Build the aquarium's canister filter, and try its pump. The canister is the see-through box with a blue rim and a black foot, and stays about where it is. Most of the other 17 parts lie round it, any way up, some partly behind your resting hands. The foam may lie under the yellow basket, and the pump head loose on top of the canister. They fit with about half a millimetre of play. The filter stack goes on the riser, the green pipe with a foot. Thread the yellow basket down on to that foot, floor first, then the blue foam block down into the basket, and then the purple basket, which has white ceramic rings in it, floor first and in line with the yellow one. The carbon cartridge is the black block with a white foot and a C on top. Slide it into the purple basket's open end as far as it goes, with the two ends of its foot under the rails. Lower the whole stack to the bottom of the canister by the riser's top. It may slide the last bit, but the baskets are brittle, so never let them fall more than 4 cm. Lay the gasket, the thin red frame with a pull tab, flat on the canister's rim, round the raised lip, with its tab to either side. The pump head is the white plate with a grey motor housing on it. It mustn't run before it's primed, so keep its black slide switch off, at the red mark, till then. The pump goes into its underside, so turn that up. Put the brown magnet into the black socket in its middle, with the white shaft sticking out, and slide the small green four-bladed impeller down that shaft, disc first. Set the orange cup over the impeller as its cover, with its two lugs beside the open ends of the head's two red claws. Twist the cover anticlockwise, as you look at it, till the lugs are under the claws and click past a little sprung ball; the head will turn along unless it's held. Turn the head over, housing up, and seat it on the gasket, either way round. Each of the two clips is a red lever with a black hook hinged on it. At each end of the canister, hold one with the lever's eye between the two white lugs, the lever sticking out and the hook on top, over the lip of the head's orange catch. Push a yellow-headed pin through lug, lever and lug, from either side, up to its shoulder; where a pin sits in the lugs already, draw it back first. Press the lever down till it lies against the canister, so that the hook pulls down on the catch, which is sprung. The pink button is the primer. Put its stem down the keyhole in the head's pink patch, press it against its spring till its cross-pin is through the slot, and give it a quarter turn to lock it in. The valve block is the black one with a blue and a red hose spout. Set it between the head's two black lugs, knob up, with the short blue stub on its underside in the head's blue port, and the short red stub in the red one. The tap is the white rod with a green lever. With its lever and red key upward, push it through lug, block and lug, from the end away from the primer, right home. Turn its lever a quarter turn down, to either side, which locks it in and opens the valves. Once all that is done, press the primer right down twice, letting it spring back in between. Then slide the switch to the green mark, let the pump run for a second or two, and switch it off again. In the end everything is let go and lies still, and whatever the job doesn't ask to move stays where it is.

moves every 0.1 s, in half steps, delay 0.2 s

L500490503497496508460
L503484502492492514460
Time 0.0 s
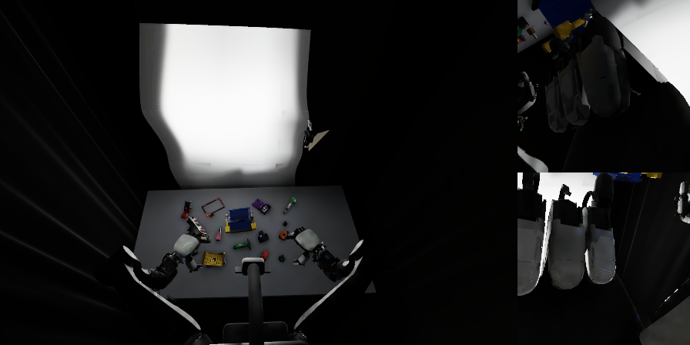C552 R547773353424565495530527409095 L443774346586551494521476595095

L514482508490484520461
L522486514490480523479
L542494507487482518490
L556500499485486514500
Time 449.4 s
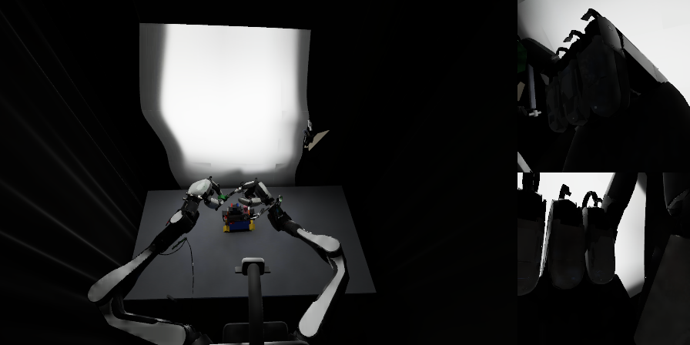C552 R486722395420445477522509403024 L464720388593530520481492598018

R502468527494506485540 L469542504492502524490
R505468536490508477540 L462550507491502528490
R515482536486508469538 L462554504490504530490
R520486530484506468528 L462552504490504530490
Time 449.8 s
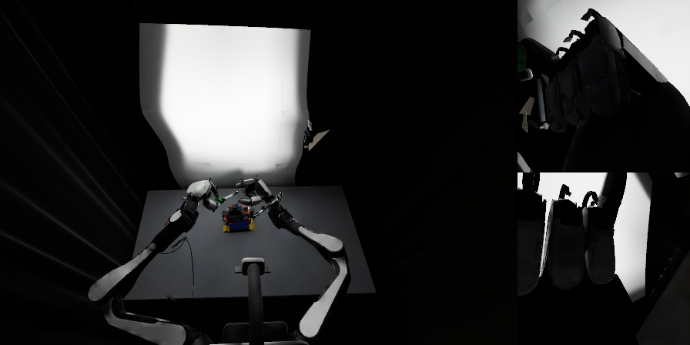C552 R485720399413453482519503402065 L458727389587546517484493598018

R527490521484506468517 L462552504491504531490
R530492513484504468510 L462554504491504531490
R536496499483500467507 L462554504490504533490
R539498492483498467505 L464554505490504533490
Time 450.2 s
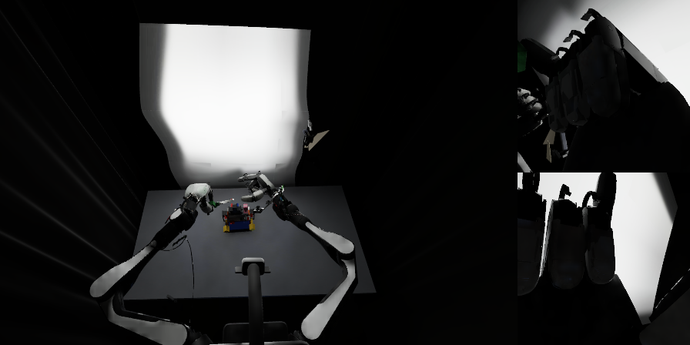C552 R489721403404474489515489402087 L449737389574566511489495599018

R544498478481496468505 L464554505491504531490
R547498468481494468500 L465554503492504534490
R551500456481490468500 L479542504494504528490
R554500448480488470500 L498532506494502521490
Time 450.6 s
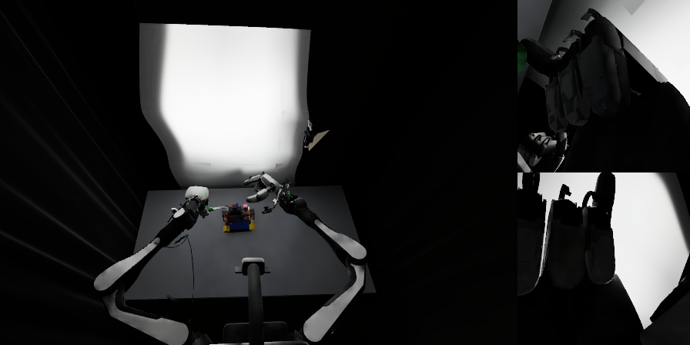C552 R496724399401496487513473405089 L441748390558582505492499600018

R537492465486492485500 L508518503497502510490
R533492463490492487500 L509508502
R537498451488488483500
R533498450488488483500
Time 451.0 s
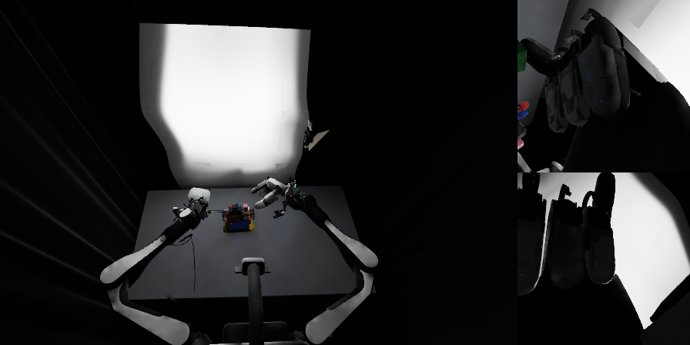C552 R504726392402510481514463408089 L441752390550586503493501600018

R535498451488488486500
R539502445488484483500
R536502449488486486500
R531516456484488485500
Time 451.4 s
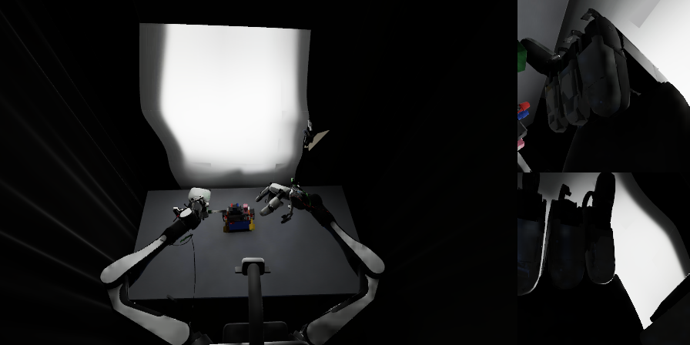C552 R510728383406520471517453413089 L441752390550587503493501600018

R527534458482486481500
R519528469486490485500
R509540484487494488500
R504558488484494485500
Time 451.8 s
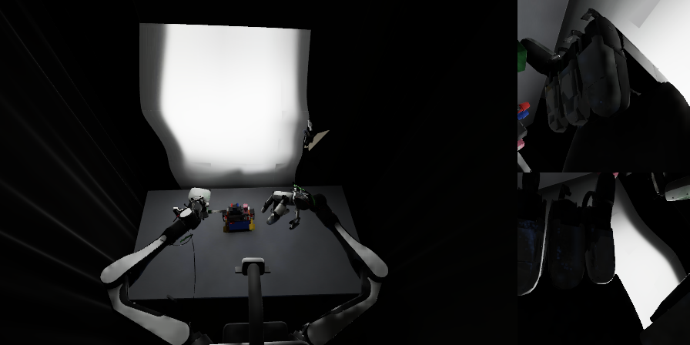C552 R517732374412527460518443420089 L441752390550587503493501600018

R504568488483494482500
R500558490486496485500
R498548493488498489500
R499540494492498491500
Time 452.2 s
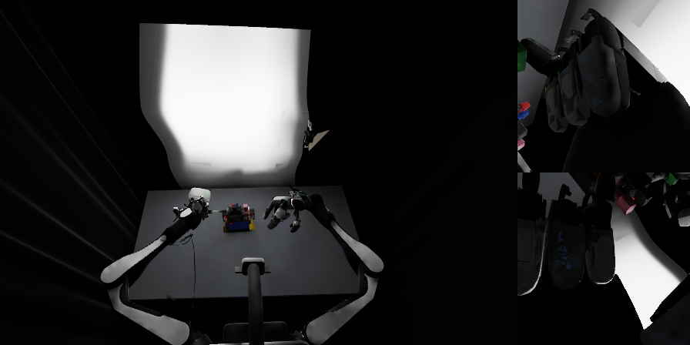C552 R518742372416531455515434426089 L441752390550587503493501600018

R500534497493498492500
R500528497495500494500
R498522496494500495500
R498518496495498496500
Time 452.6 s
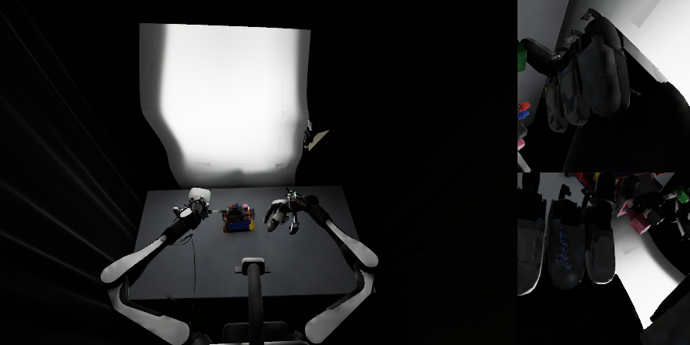C552 R518749371418534453511430430089 L441752390550587503493501600018

R498518499495498496500
R500518497
R500518497495500496500
R500512497
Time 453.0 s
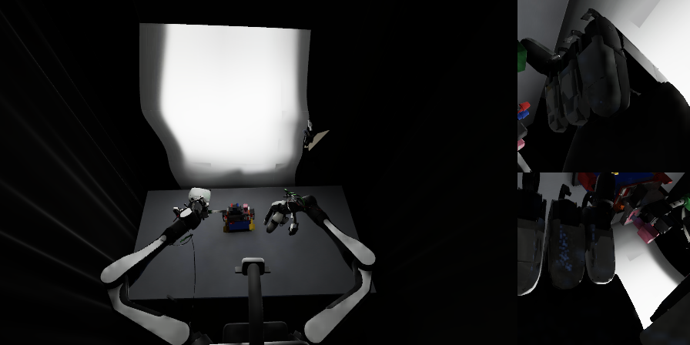C552 R518752371419535452510428431089 L441752390550587503493501600018

R498504499
hold
hold
hold
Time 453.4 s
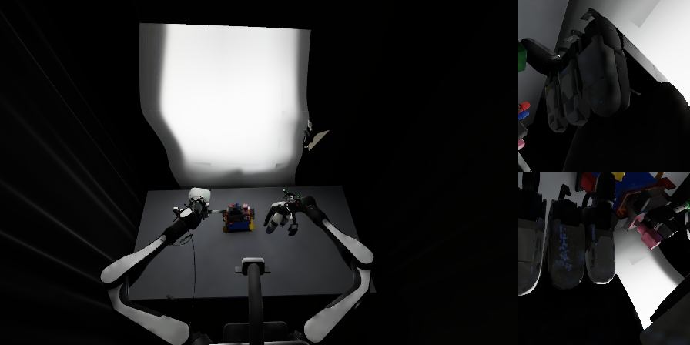C552 R518754371420535452509427432089 L441752390550587503493501600018

L504498501
L510496500
L513494500501500498490
L516496499
L513498500
L510498500
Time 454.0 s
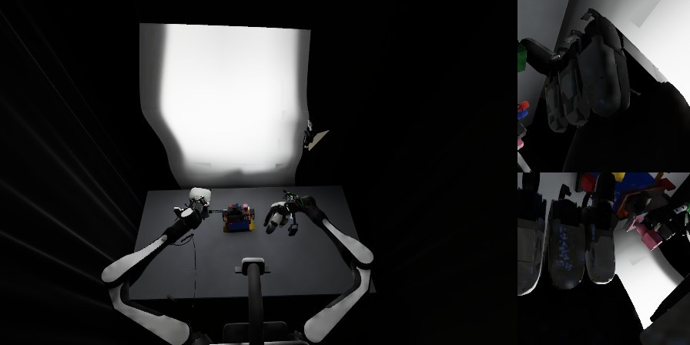C552 R518754371420535451509427433089 L442752390550587503492501600018

L508498499
L504498501
hold
hold
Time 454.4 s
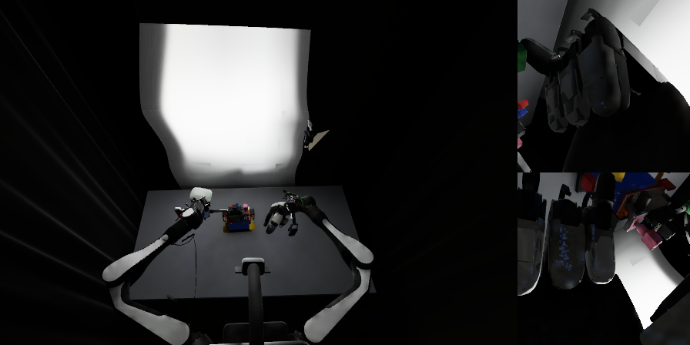C552 R518754371420535451509427433089 L443752391550586503492501600018

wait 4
L502502497
L505504494
L509502494
L508500499
L510500500
L512502501
